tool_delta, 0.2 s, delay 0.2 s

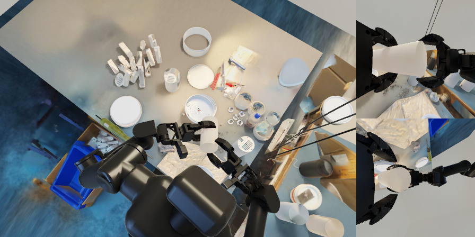R 151 1050 196, -66 16 73, 22 -89 40, 105. L 164 1082 270, 95 29 13, -22 89 -39, 79. Camera 1280, 0 96 29, 100 0 0

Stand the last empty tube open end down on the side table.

R500501525499500500496 L500500500500500500483
